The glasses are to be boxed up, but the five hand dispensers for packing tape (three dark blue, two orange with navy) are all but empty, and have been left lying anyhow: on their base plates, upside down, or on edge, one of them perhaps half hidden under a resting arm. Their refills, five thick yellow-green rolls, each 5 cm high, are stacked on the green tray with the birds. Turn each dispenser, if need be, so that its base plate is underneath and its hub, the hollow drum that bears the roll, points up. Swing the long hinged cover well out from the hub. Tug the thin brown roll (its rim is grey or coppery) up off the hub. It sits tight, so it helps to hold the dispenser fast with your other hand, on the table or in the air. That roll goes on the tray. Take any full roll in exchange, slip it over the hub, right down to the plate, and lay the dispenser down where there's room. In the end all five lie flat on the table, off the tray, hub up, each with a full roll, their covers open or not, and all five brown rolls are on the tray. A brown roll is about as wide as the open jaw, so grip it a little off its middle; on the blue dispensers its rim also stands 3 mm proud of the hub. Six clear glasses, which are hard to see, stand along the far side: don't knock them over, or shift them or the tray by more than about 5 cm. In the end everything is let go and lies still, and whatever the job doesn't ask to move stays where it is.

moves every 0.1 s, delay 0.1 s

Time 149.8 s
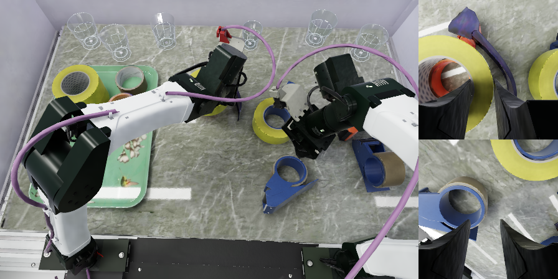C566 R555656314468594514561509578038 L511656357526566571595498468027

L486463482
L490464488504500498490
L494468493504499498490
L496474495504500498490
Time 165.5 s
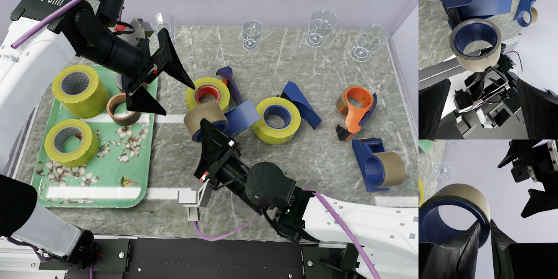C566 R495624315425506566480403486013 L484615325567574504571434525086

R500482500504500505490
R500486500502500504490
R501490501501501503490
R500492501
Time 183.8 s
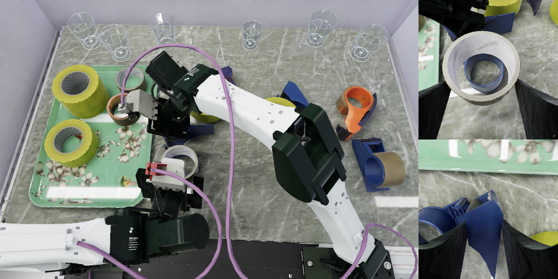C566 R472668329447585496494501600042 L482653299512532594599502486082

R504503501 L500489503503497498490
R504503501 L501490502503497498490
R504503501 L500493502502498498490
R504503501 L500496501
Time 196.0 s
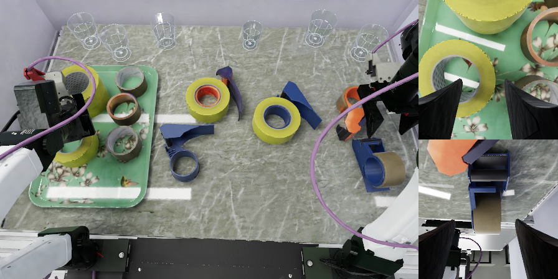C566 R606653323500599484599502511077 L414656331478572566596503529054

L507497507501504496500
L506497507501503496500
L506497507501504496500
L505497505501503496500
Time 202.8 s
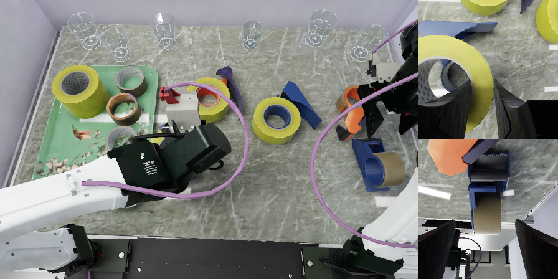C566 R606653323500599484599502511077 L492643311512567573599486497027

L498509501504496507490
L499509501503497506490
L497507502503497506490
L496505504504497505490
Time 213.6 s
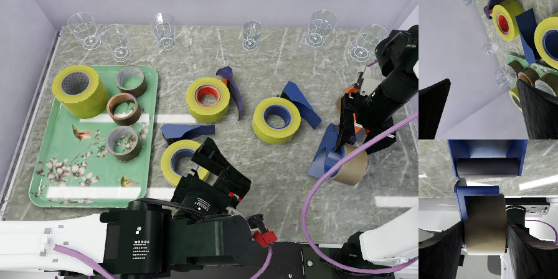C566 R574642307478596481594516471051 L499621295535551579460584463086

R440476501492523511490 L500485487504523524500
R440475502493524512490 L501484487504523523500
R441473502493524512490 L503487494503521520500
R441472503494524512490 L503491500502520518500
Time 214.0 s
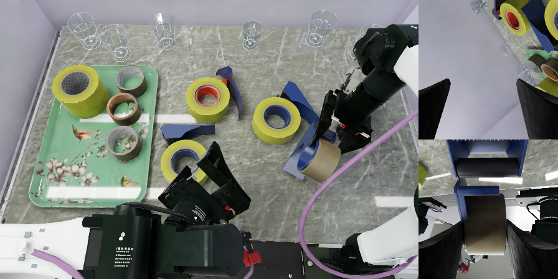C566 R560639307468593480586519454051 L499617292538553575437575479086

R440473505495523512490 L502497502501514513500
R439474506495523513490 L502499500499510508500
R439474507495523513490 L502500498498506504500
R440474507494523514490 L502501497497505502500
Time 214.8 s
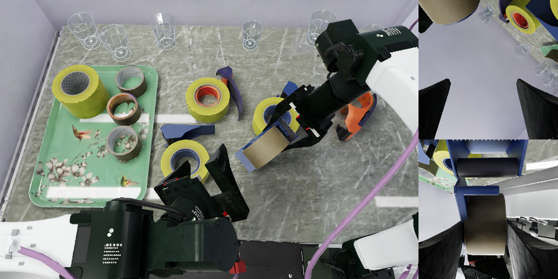C566 R532631309451586489561525425051 L500616292542557571426566491086

R454480505494518512490
R460481505495514511490
R464482506495512511490
R467484504496509510490
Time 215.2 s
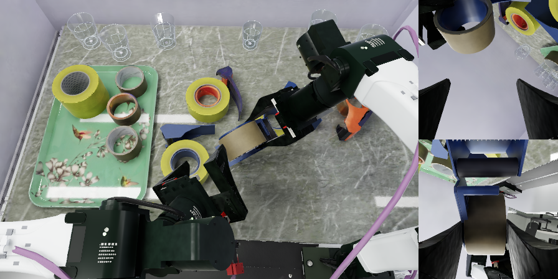C566 R521628310445584495547525415051 L499615292543557570425566491086

R469484502496507510490
R474485501497505509490
R477485500498503508490
R478485499499502508490
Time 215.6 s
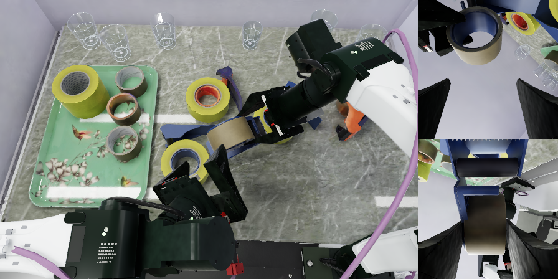C566 R516627311443582497540524411051 L499615292543557570425566491086

R478485499499500508490
R477485499500500507490
R478484500500499507490
R480485501500499507490
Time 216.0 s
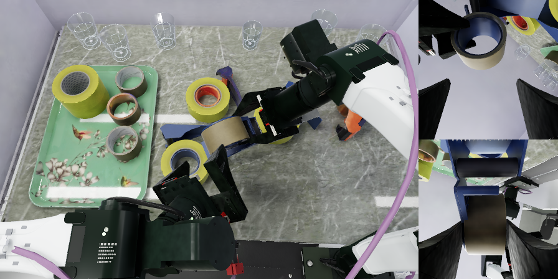C566 R513627311442582497538524411051 L499615292543557570425566491086

R483485502501499507490
R484485504501499507490
R485485504501499507490
R485485503501499507490
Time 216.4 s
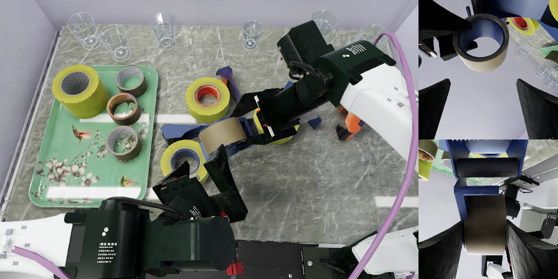C566 R513626311442582497538523410051 L499615292543557570425566491086

R485485503501499507490
R486486503501499506490
R489490502500499505490
R493496502499499503490
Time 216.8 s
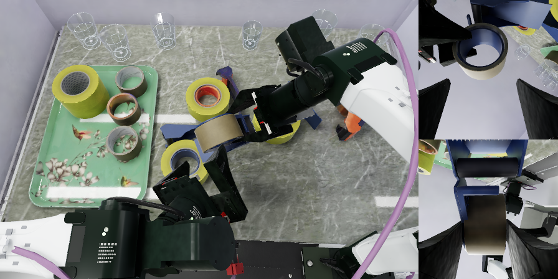C566 R510623311439579498537526411051 L499615292543557570425566491086

R497502501
R500504500
R501502500
hold
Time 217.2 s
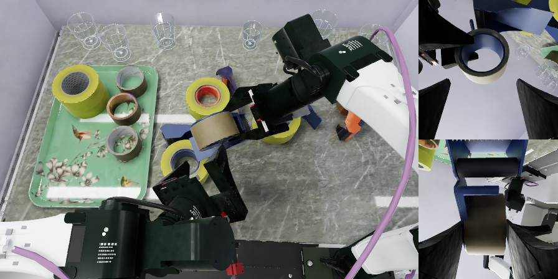C566 R508623312438578497537526411051 L499615292543557570425566491086

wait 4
L505499506499501497500
L510498512499502494500
L510499518499501493500
L511503518498502493500
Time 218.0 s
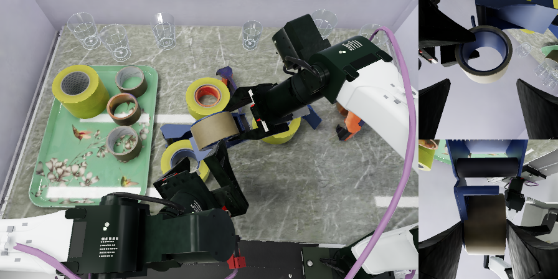C566 R508623312438578497537526411051 L500614295542556571427568490086

L510509516498504495500
L509514515498504498500
L508517509498505500500
L507517506498505501500
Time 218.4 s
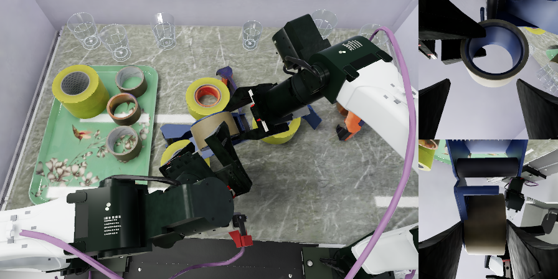C566 R508623312438578497537526411051 L501613302544553573432572489086

L507518505497505501500
L507518506497504501500
L507517505497504501500
R500499498 L506517504498503501500
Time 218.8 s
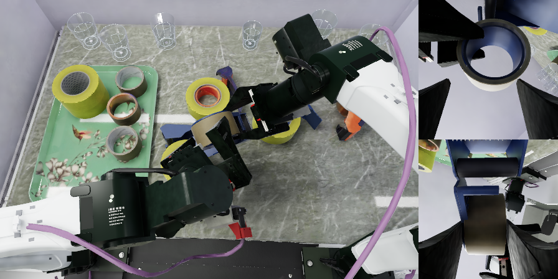C566 R509623312438579498537526411051 L501614305544554572431572489087

R500498497 L505517503498503501500
R499498497 L504517505498502501500
R499498496 L504517504497502501500
R499498496 L504515502497503500500
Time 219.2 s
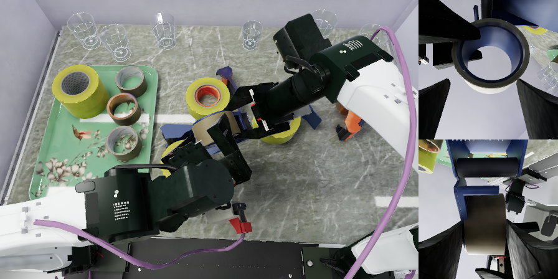C566 R509623313439579498536526411051 L501615307543554573430571488087

R499498496 L505514499497503500500
R499498496 L505513498498504500500
R499498497 L505513497498504500500
R499498497 L505513497498504500500
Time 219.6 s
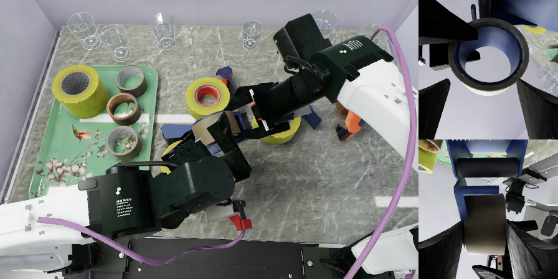C566 R509623313439579498537526411051 L501616308542554573430570488087

R499498497 L505511497498503499500
R499499499 L504506497498502499500
L502502498
R501501502
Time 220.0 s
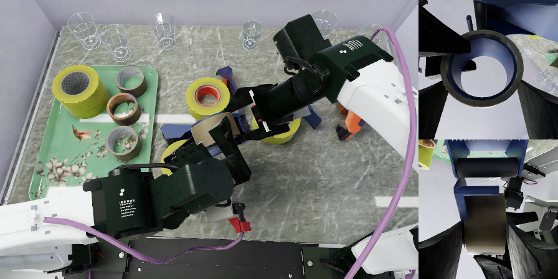C566 R509622311437578495537525411051 L502619307544555571430570489087

R500502502
R500502502
R500502503
R500502503
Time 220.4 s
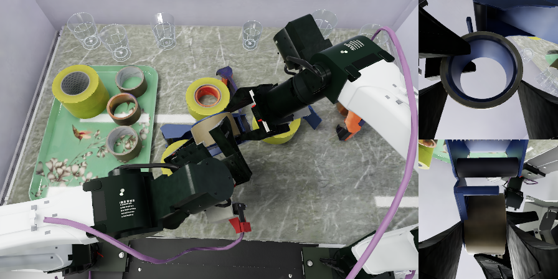C566 R509622311437578496537525411051 L502619307544555571430570489087

R500503503
R500502503
R500502503
R500502503
R501502503
R501502503
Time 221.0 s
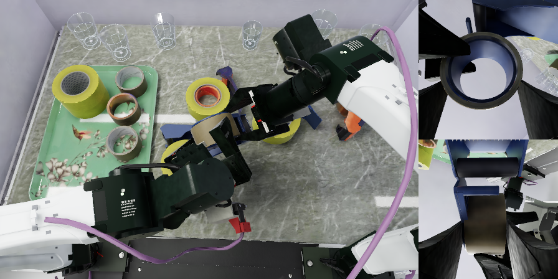C566 R509622311437578496538526411051 L502619307544556571429570488087

R501502503
R501501503
R501501502
R501501501
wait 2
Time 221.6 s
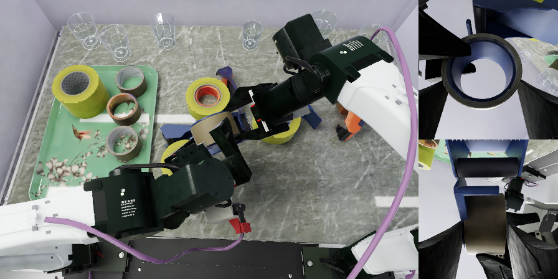C566 R509622312438578497537527411051 L502620307544556570430570488087

hold
L499499501500500500479
L499499501500500500479
L500498501500500500482
L500498500500501500482
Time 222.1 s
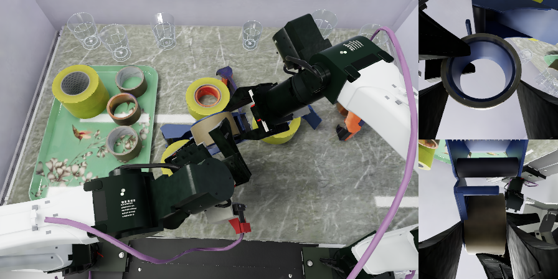C566 R509622312438578497537527411051 L502620307544556570429570488084

L500498500500501500482
R501501499500500500527
R501501499500500500527
R500501499500500500524
L500496502
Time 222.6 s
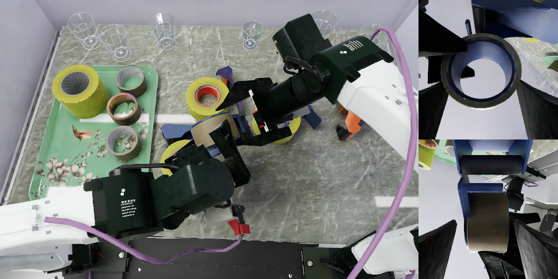C566 R509622312438578497537527411076 L502621306544558569429569488084

L500495502502499498490
L500494502502499498490
L500495502502499498490
R509499503 L500495502502499498490
R517497506 L500495502502499498490
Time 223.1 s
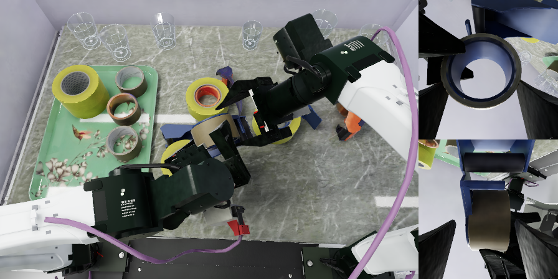C566 R509622312437578498537527411077 L502621306544558569428569488084

R525494509 L500495502
R531491510 L499496502
R532487510 L498497501
R530485509499497500500 L498498501
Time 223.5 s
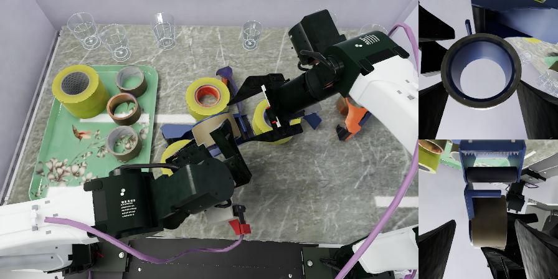C566 R515621315438578499535527410077 L503620306545557569429570489084

R534493505503493495473 L498499501
R538503502507489490473
R542512500510486485480
R547517501514484481500
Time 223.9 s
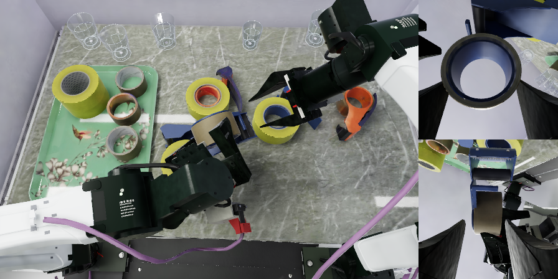C566 R525618317440580502539532413051 L503619307545556570430570489084

R550517503516483479500 L501495489499499499490
R553516504518483479500 L503488479498499498490
R554513503519483478500 L514486475495497491490
R555511502520483478500 L526485475491495485490
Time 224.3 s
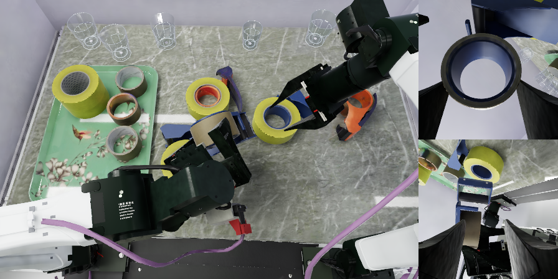C566 R538623318453588507554535424050 L503617305545555570431571488084

R555511501520483478500 L533492485487492480490
R556514500519483477500 L538502492485490480490
R556517504518483477500 L540510496483490481490
R555517507519483477500 L544510495482491479490
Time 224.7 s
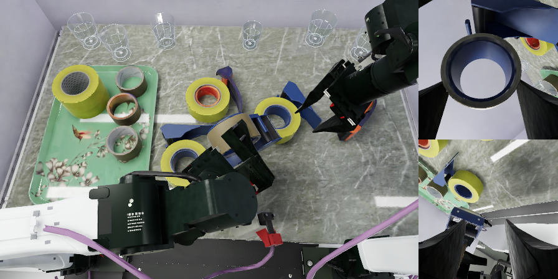C566 R552624317467592519570537439050 L512612301550553569445581478084

R555516509520483477500 L547507496482493476490
R555515510520483477500 L550506494481494474490
R555513512521483477500 L550511494481495474490
R555512514521483477500 L551515494480495474490
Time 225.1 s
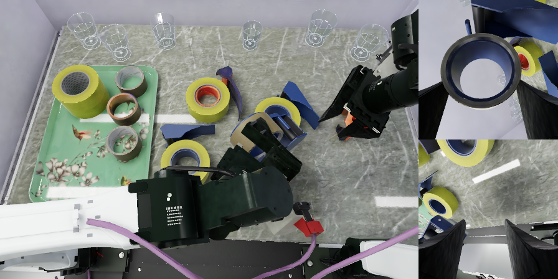C566 R565629316480593531583533455050 L523613301554552566464585463084

R555512514521483476500 L549522496479495474490
R555511515521483476500 L548525498479495474490
R555510516522483476500 L544529500479495473490
R555508517522483476500 L542530501479495472490
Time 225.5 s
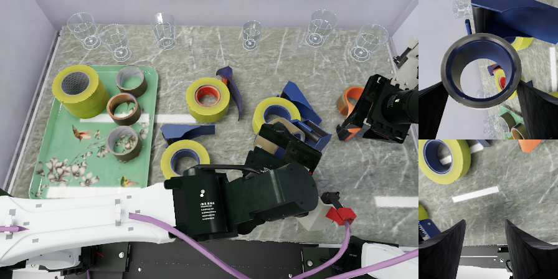C566 R579633317491589545593524472050 L534619301559551562483583447084

R548506517519484479500 L540531500478496472490
R539503517517486481500 L538537499478497473490
R532501518514487484500 L535546499477498475490
R528501516513488486500 L534551498477498477490
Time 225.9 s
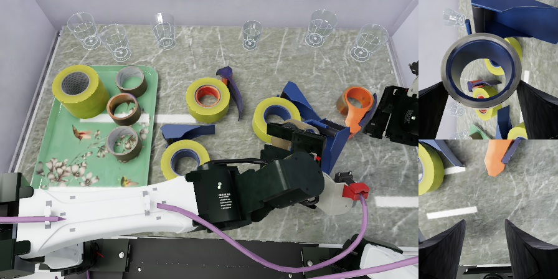C566 R592636317500581558598510485050 L543624303567546559507575434084

R521499514510491490500 L534550497476499477490
R514498512507493493500 L535546497476499476490
R507497510505495495500 L535543497476500475490
R505497509504496496500 L535542496476500475490
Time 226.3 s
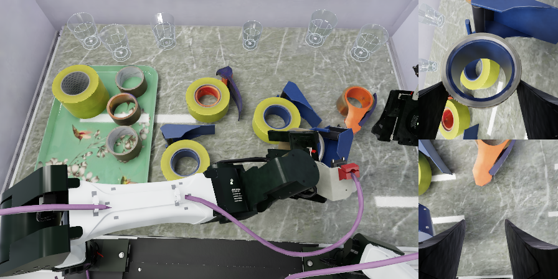C566 R597637319502577564600503492050 L549637305572544555523559422084

R505499507503498497500 L534543496475500475490
R505499506502498498500 L534543495475501476490
R499509501498497498509 L533542494474502476490
R493518496494496499509 L532541494474502476490
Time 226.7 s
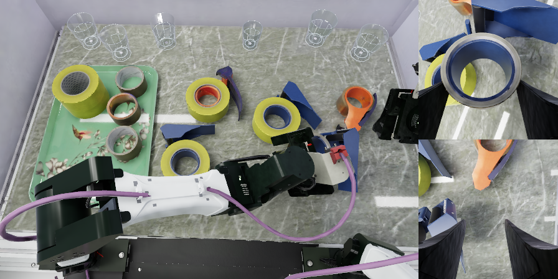C566 R598636320502575566600501495051 L557648307577539550537537415084

R486528491491495499507 L529540493476503477490
R484531490489496500500 L526537492478503479490
R486527491490496499500 L522529490482504482490
R491522493492498499500 L517525489487505487490
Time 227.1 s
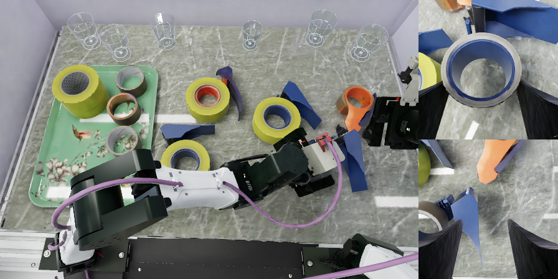C566 R594642318499579561600502500058 L563659309582535546544513411084

R494519494493499498500 L514520489491505490490
R494518494493499498500 L511518489494505493490
R495516496493499498500 L509519490495505495490
R497513497494500498500 L507517490495505497490
